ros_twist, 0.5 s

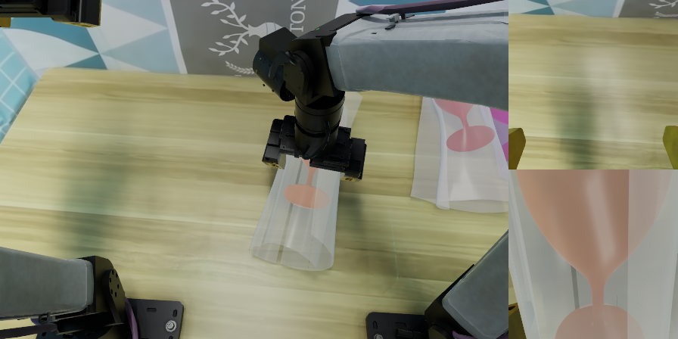R 241 -55 67, 10 -6 -99, -21 -98 4, 91. L 271 275 313, 49 1 -87, 2 -100 -1, 94. Camera -84 3 551, 55 6 -83, 6 -100 -3

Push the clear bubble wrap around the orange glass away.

right_twist: {linear: {x: 0.008, y: 0.015, z: 0.016}, angular: {x: 0.00, y: 0.00, z: 0.05}}
right_gripper: {position: 0.087}
left_twist: {linear: {x: -0.010, y: -0.013, z: -0.016}, angular: {x: 0.09, y: -0.04, z: -0.06}}
left_gripper: {position: 0.090}
